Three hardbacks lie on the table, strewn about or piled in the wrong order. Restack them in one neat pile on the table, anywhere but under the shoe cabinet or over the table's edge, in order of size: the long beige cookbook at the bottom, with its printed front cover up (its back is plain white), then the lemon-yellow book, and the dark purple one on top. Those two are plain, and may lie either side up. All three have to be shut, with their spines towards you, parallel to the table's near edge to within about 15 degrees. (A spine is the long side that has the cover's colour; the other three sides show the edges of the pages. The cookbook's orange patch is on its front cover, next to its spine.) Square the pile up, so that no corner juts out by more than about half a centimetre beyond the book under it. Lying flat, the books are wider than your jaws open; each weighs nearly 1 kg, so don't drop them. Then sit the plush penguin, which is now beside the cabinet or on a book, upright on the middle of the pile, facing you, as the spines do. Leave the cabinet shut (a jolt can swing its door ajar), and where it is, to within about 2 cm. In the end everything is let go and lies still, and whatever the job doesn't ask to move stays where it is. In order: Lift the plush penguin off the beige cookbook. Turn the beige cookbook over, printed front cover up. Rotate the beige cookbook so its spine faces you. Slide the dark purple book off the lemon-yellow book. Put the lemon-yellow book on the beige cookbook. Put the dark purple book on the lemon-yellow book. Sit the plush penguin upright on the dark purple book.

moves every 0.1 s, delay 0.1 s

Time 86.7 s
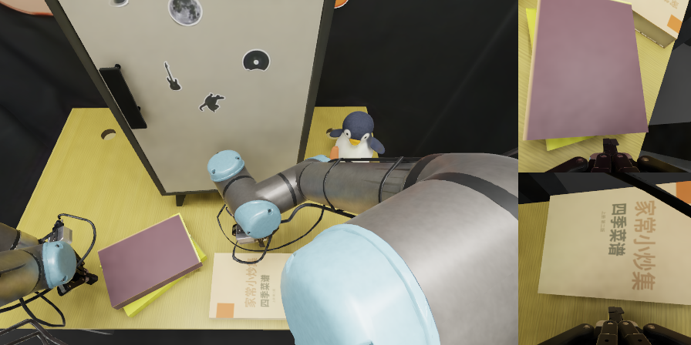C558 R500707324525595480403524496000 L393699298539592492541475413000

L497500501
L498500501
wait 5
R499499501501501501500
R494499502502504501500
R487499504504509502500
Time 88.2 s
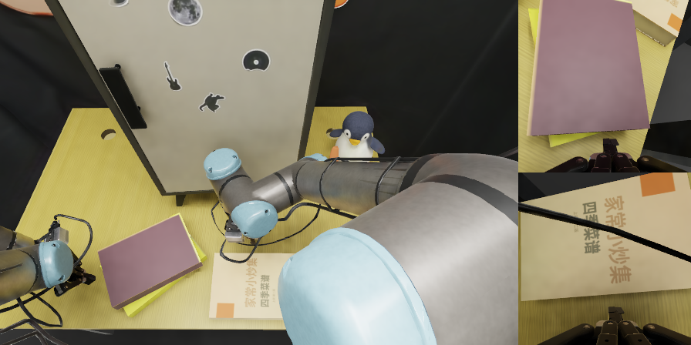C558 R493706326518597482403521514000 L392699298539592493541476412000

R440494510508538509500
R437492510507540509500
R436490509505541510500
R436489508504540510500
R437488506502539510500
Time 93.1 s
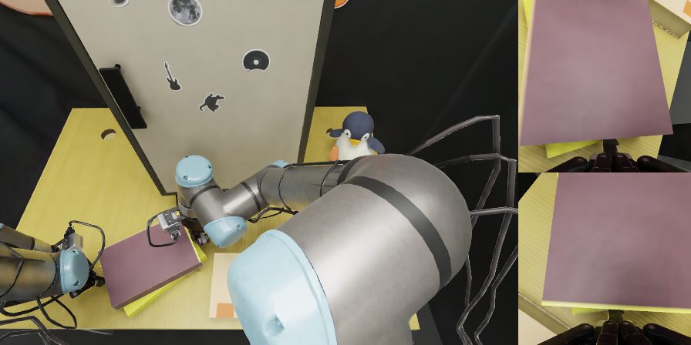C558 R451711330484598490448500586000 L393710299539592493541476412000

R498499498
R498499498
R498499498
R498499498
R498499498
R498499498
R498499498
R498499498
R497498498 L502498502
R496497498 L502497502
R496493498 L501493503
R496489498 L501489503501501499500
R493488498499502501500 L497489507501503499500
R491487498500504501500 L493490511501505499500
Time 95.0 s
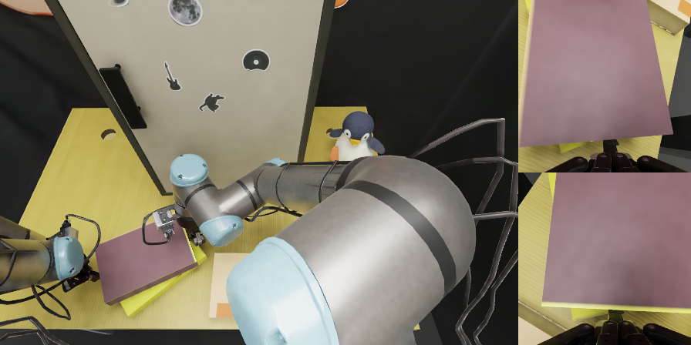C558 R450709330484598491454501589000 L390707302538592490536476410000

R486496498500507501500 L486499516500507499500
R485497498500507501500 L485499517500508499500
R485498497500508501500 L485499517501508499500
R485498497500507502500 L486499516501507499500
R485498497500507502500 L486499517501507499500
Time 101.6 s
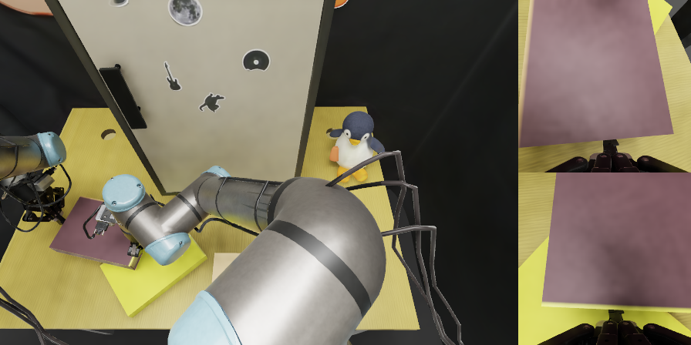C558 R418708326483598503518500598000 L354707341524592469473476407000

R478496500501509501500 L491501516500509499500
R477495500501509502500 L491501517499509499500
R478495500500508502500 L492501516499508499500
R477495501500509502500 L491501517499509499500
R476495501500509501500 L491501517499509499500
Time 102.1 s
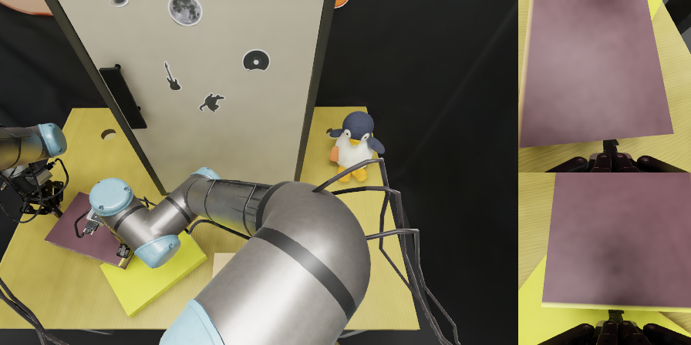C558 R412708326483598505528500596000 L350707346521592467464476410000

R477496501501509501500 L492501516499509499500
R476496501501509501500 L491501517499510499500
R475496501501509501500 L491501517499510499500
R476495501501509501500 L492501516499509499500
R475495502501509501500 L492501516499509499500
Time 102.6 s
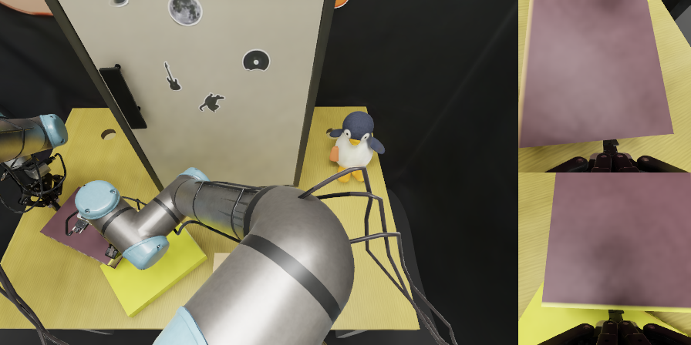C558 R406708325484598506537500593000 L346707352517592466455476414000

R474495502501510501500 L491501517499510499500
R476495502501509502500 L492501515499509499500
R475495502501509502500 L492501516499510499500
R475495502501509502500 L492501516499510499500
R476495503501509501500 L493501515499509499500
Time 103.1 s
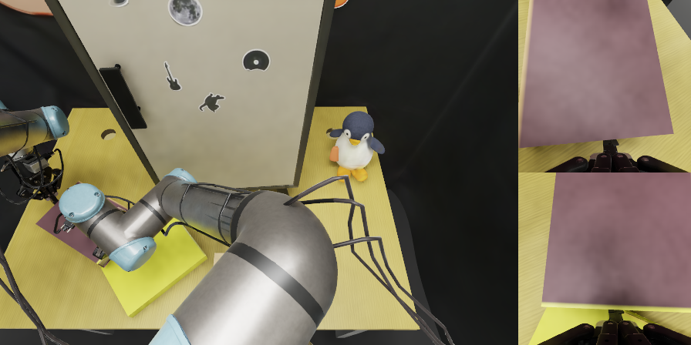C558 R400708325484598508545500589000 L343707357514592464447476418000

R475496503500509501500 L493502515499509499500
R475497503500510501500 L493503515499509499500
R477497503500508501500 L494503513499508499500
R478500504501508501500 L495507512499508499500
R478503504501508501500 L495510512499508499500
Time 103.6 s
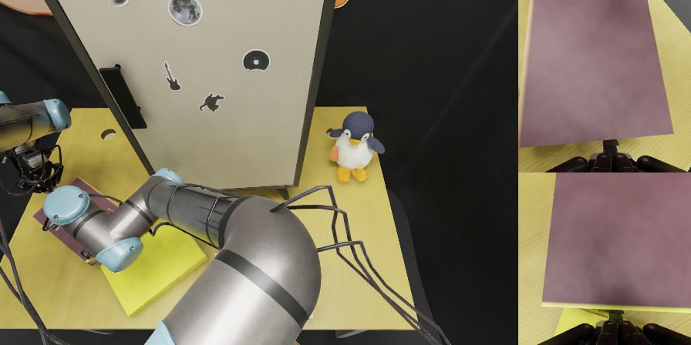C558 R394709325485598509553500585000 L340707363510592463440476424000

R480504504501507501500 L496511510499507499500
R478503504501508501500 L495510511498508499500
R477501505501509501500 L495508512498509500500
R477499505501509501500 L495506512498509500500
R476498505501509501500 L494505513499509499500
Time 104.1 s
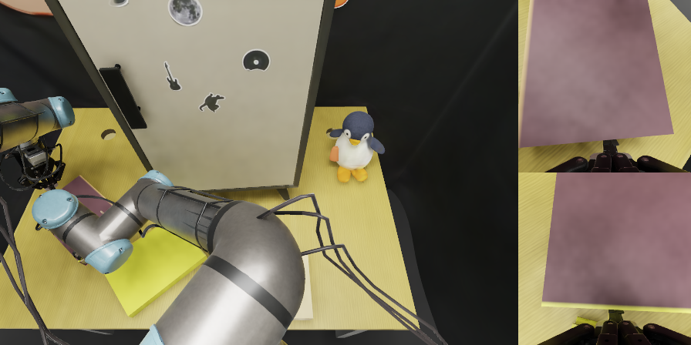C558 R389711325486598510559500581000 L338710366508592462435476428000

R475497506501509501500 L494504513499509499500
R479497505501508501500 L496504510499507499500
R483500505501506502500 L497507507499506499500
R487504505501504502500 L499511504498504499500
R491509505501503501500 L500516501498503499500
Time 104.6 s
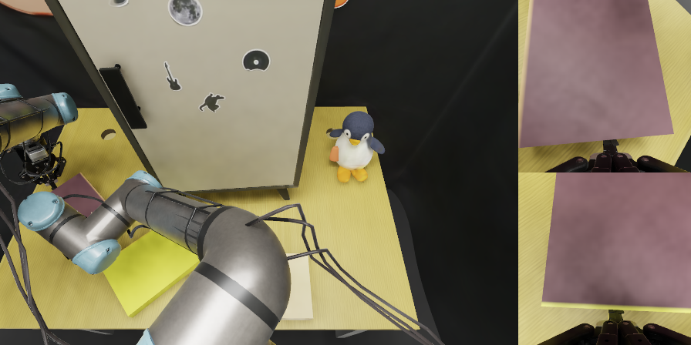C558 R382712325487598512566500575000 L335711371504592462428476434000

R494513505 L501520499
R495514505 L502521498
R496512505 L502519498
R496509505 L503516497
R497505504 L502513497
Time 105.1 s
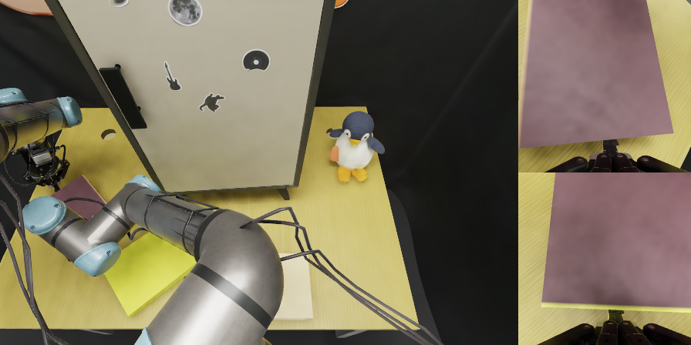C558 R381717325488599512568500574000 L335716372503592461427476436000

R497503504 L502510498
R497501504 L502508498
R498501504 L502506498
R498500504 L502505498
R498500503 L501504498
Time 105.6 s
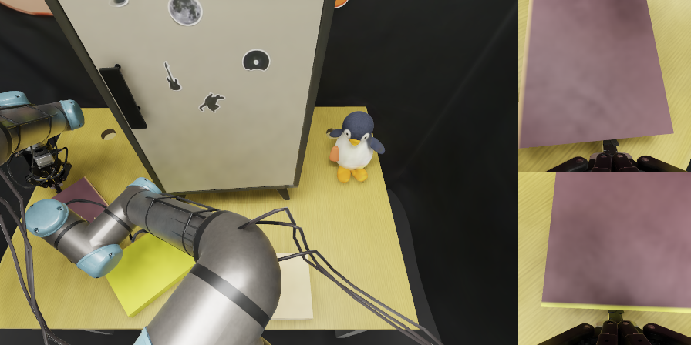C558 R381719325488599512568500574000 L335718372503592461427476436000

R499500502 L501504499
R499500502 L501503499
R500501501 L500502500
R501501499 L499502500
R503500497 L497500502
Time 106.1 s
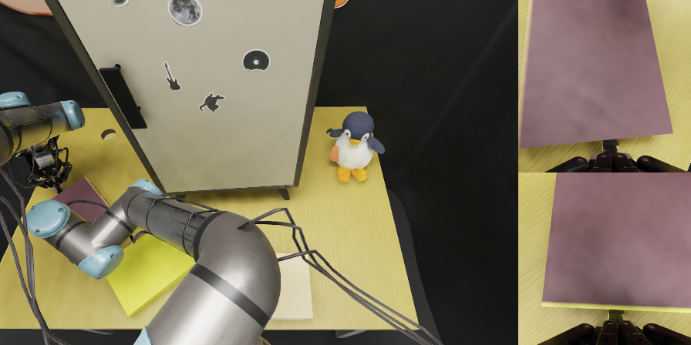C558 R381720325487598512568500574000 L335719372503592461427476436000

R505498495 L495499505
R505476495 L495479505
R503453496 L496459505
R502434497 L497440503
R501422498 L498425503
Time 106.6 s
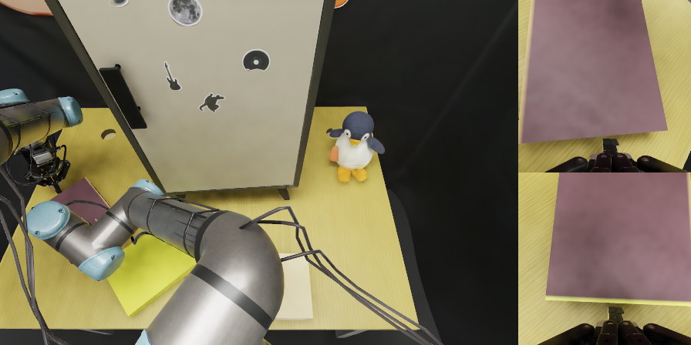C558 R382718324487598513568500573000 L334717373504592460427476437000

R501430499 L498432502
R501442499 L499443501
R500460500 L499462501
R500474500 L499476501
R500484500 L499487501
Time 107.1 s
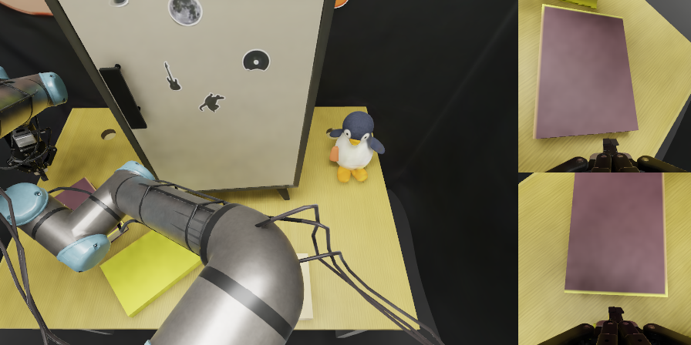C558 R382699324487598513568500573000 L334698373504592460427476437000

R500490500 L499493501
R500493500 L499496501
R499495500 L499497501
R499496500 L499498501
R500498500 L499498501
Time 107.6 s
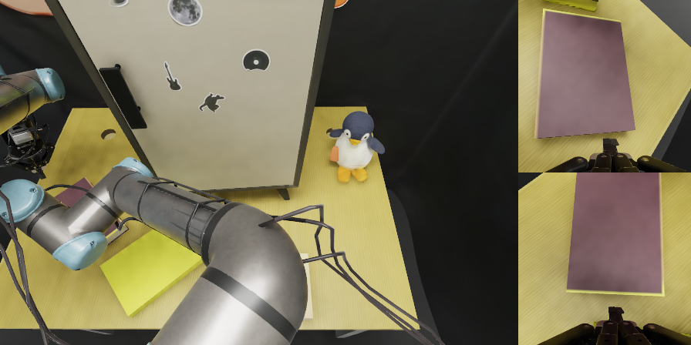C558 R382696324487598513568500573000 L334695373504592460427476437000

hold
hold
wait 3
R502503500
R505507498501500501500
R512513495502500503500
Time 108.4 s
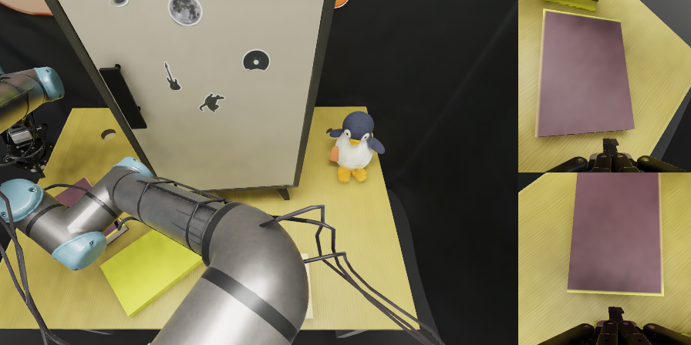C558 R382695324486598513568500573000 L333695374504592460427476436000

R521520491504501504500
R532526486505501505500
R543531481507502506500
R555533474508503507500
R565532468508503508500
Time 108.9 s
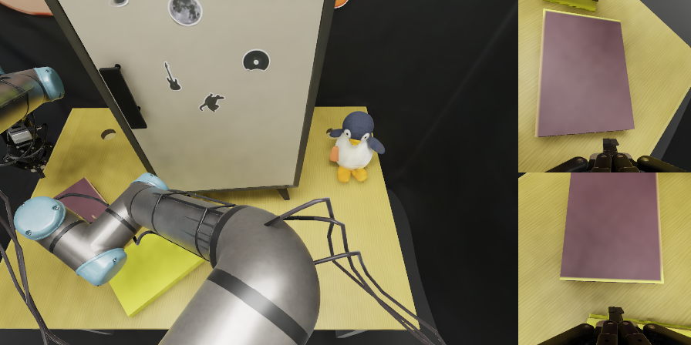C558 R389702320483597517569500573000 L333695374504592460427476436000

R575529462509503509500
R583523457509503509500
R588517454509503509500
R589510453508503509500
R586504454508503508500
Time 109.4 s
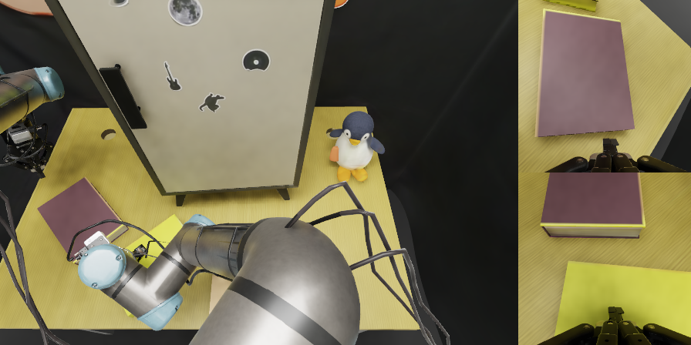C558 R411710309475593526571499571000 L333695374504592460427476436000

R578500457507503508500
R566497464506502506500
R550496473504502505500
R533496482503501503500
R519497490
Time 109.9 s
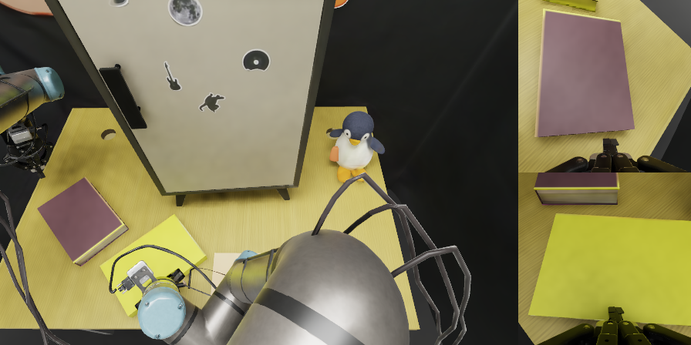C558 R433711297469589533573500569000 L333695374504592460427476436000

R510498495
R504499498
hold
hold
hold
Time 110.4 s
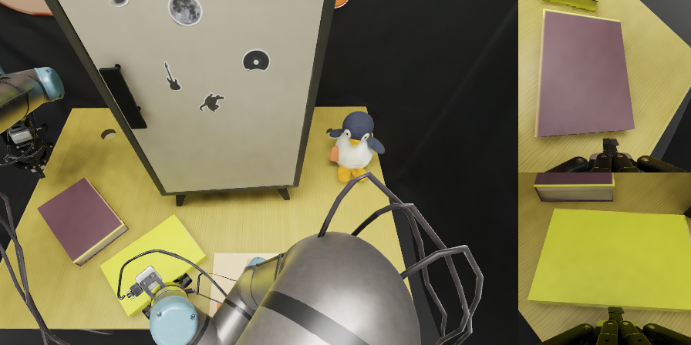C558 R437710295468588534573500568000 L333695374504592460427476436000

hold
L503502500
L511505500502499500500
L523511500504499499500
L539516499507498498500
L554520497510498497500
L568524492513498496500
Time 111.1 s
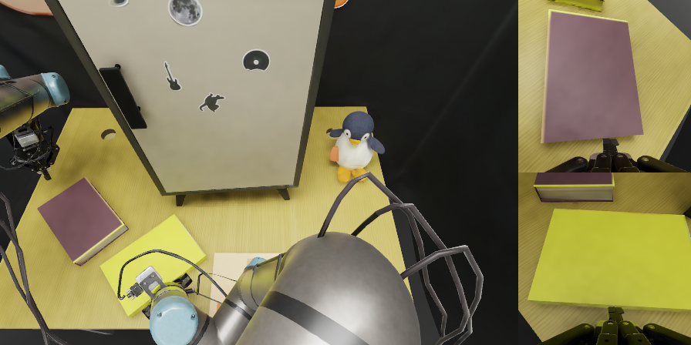C558 R437710295468588535573500568000 L338698373505593463427478435000

L580527486515498494500
L590527478516498493500
L597525469517498492500
L600522460517499490500
L600518451517499489500
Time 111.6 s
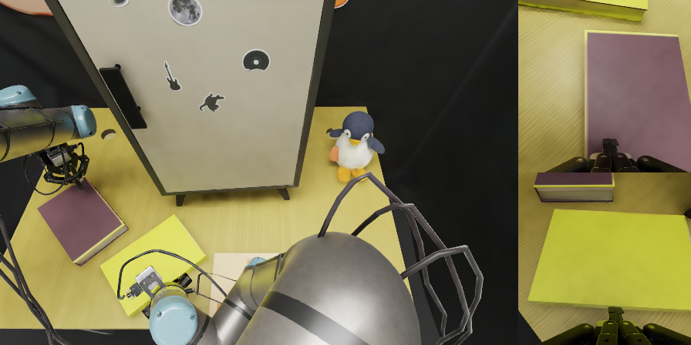C558 R437710295468588535573500568000 L362706369511597477428492431000

L597513443516500489500
L592507438515500488500
L584502435514500488500
L574498436512501489500
L562495441511501490500
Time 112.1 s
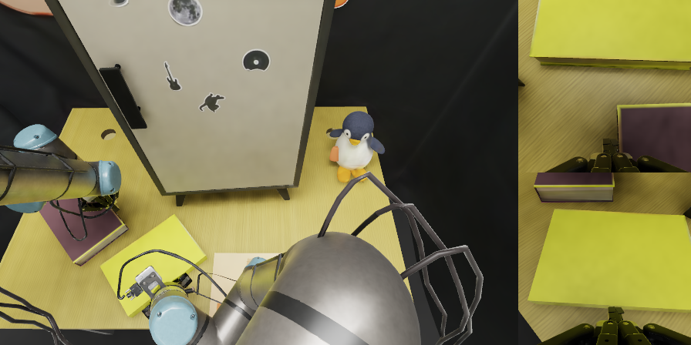C558 R437710295468588535573500568000 L388711354521597492428510431000

L549493449508501492500
L535494462506501494500
L522495475504500496500
L513496486503500497500
L507497493
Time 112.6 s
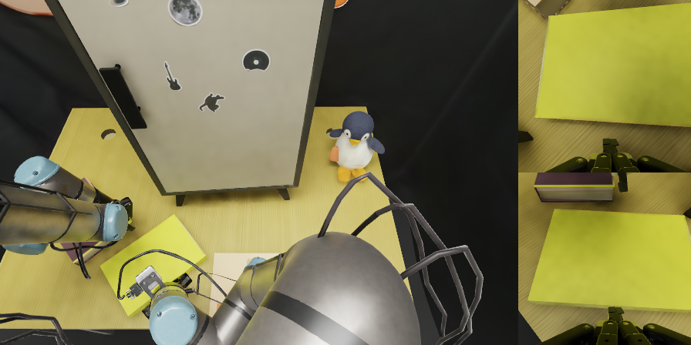C558 R437710295468588535573500568000 L405710338530595500429523433000

L504498497
L502498499
hold
hold
hold
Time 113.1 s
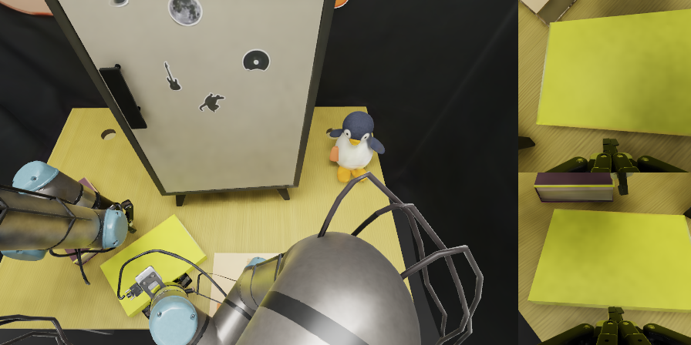C558 R437710295468588535573500568000 L406709336531595501429524434000

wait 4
R500506500 L500506500
R500511500 L500511500
R500515501 L500515500
R500516501 L500517500
R500516501 L501517500
R500515501 L501516500
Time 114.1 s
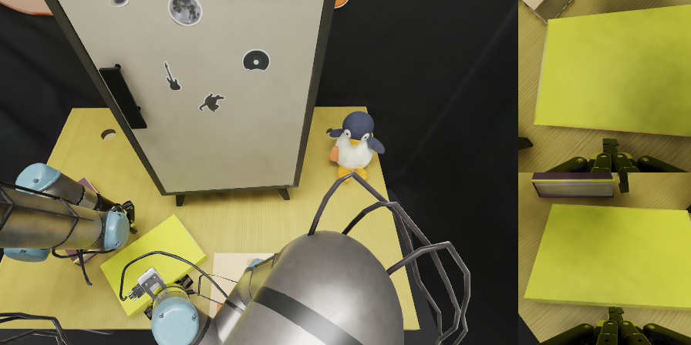C558 R437713295468588534573500568000 L406712337532595502429525434000

R500514501 L501515499
R499513501 L500514499
R499512501 L500513499
R499511501 L500512499
R500510501 L500511499
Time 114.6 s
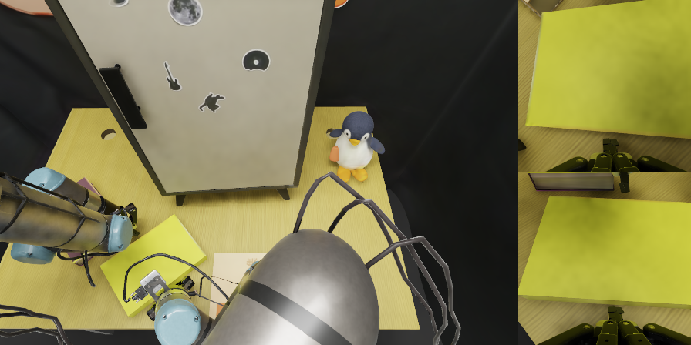C558 R437718295468588534573500569000 L406716337532595502429525434000

R500509501 L500510499
R500508501 L500509499
R499507501 L500508499
R499506502 L500507499
R499504502 L501506499
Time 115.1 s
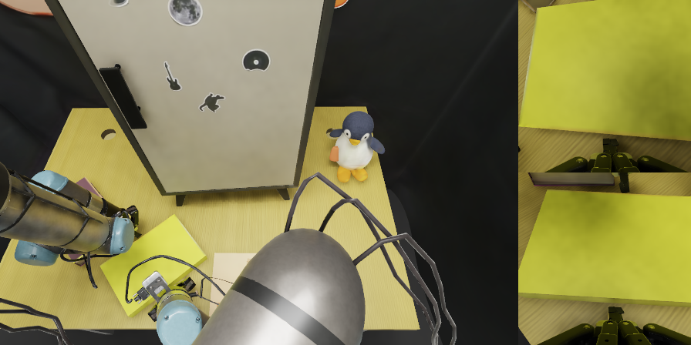C558 R437720295468588534573500569000 L406718337532595502429525434000

R498503503 L501505498
R498503503 L502504498
R498503503 L502504497
R498502503 L502503497
R498501504 L502503496
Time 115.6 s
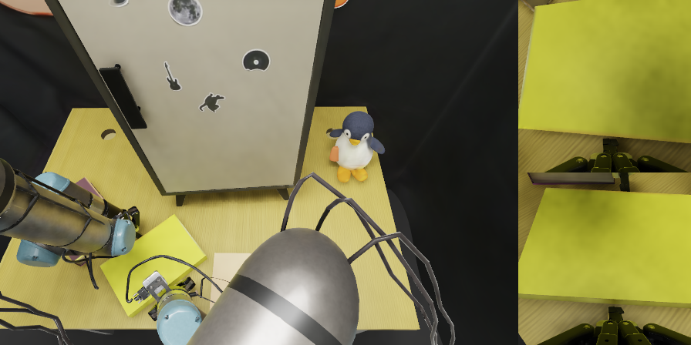C558 R436721295468588534573500569000 L407719336532595502429525434000

R497501504 L502502496
R497500504 L502502496
R497500504 L502502496
R498500504 L502502496
R498499503 L501502496
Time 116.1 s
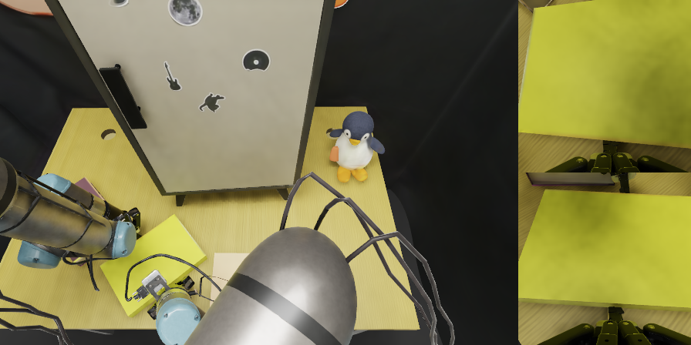C558 R436722296468588535573500569000 L408720336532595502429525434000

R499499503 L501502497
R499498503 L501502496
R499498502 L501502497
R499498502 L501502497
R499498502 L500502498
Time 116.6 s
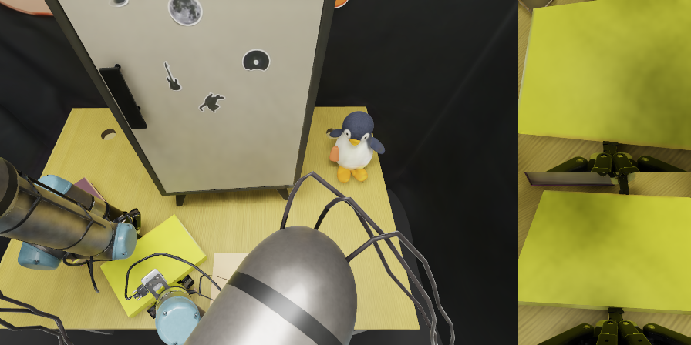C558 R436722297468588534573500569000 L408720335531595502429525434000

R499498502 L500501498
R499498502 L500501498
R499498501
R499498501
R499498501
R498499502 L501501498
R498500502 L501501498
R498499503 L502501497
R497499503 L502501497
R498499503 L502501497
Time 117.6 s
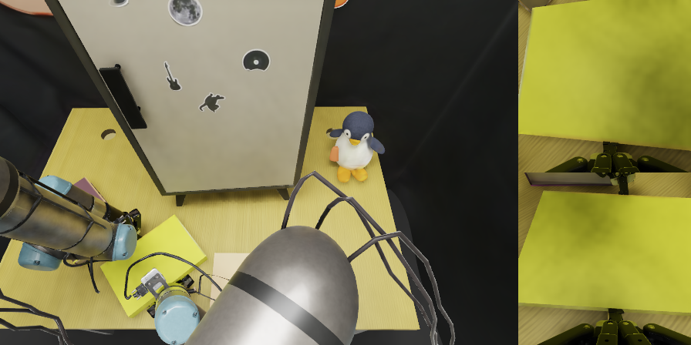C558 R435721297468589534573500569000 L408720335531595502429525434000

R498499503 L502501496
R498499503 L502501496
R498499503 L502501496
R498499503 L502501496
R498499503 L502501496
R498499503 L502501496
R498499503 L502501496
R500500500 L500500500500500500500
hold
R503498497 L497500504
R506497493 L494500508
R507497492 L493500508
R507499492 L494499508
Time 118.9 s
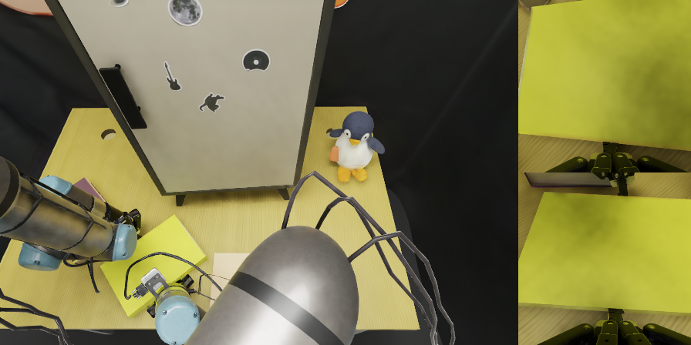C558 R435721297468588534573500569000 L408720335531595502429525434000

R505500494 L496499506
R503500496 L497499504
R502501497 L498499503
R501501498 L499499503
L499499502
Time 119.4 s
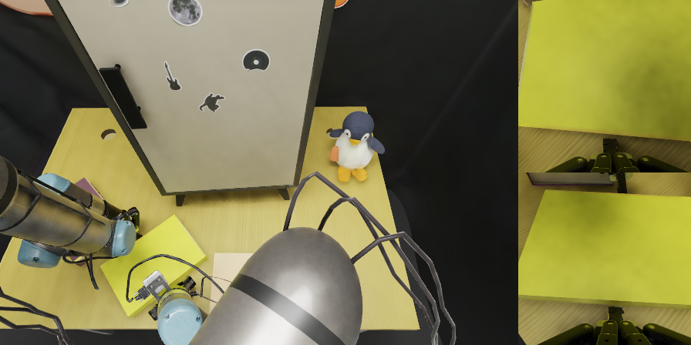C558 R437721296468588535573500568000 L406720337531595502429525434000

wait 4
R500501499 L501500500
R500502499
R501503498499500499500 L502500500499501500500
R501503498
R500503498
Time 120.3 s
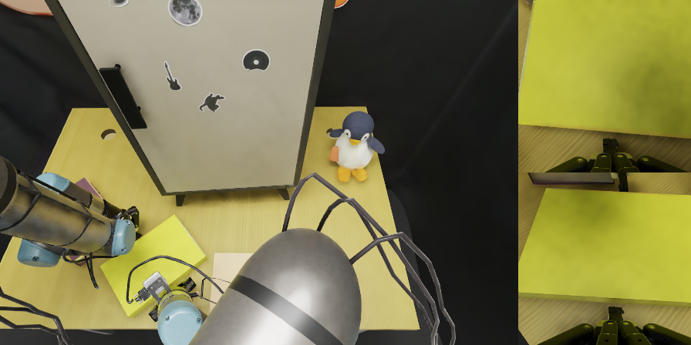C558 R437721295468588534573500568000 L406720337531595502429525434000

R500502499
hold
hold
hold
hold
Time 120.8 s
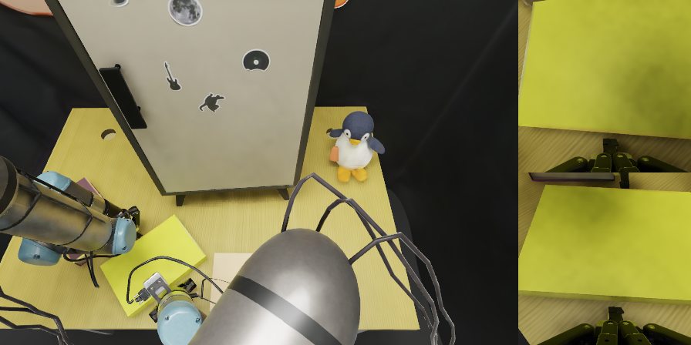C558 R437722295469589534573500568000 L406720337531595502429524434000

hold
R499500501 L501500499
R498500502500501501500 L502500498
R498500503 L502500497
R498500503 L502500496499500499500
R498500504 L502500496
R498500504 L502500496
R498500504 L502500495
R497500504 L502500495
